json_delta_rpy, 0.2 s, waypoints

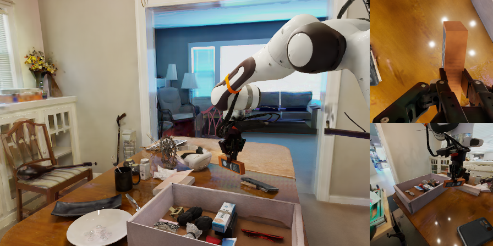R 500 -425 186, 0 4 -100, 47 88 3, 23. Camera 197 548 539, 47 -86 -19, -88 -48 -1

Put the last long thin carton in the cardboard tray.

{"arm": {"position": {"x": -2.4, "y": 31.1, "z": 7.0}, "rotation": {"roll": -1.8, "pitch": 0.0, "yaw": -3.4}, "grip": 0.00}}
